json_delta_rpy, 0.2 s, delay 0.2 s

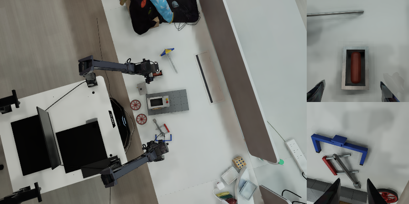R 312 -234 89, 20 20 -96, -98 10 -18, 34. L 428 222 86, 58 -5 -82, -10 -99 -1, 78. Camera 334 -94 1469, 3 9 -100, 95 -30 0

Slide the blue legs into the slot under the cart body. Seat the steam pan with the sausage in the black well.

{"right": {"position": {"x": 0.3, "y": 0.3, "z": -0.7}, "rotation": {"roll": 0.0, "pitch": 0.4, "yaw": -0.4}}, "left": {"grip": 0.84}}
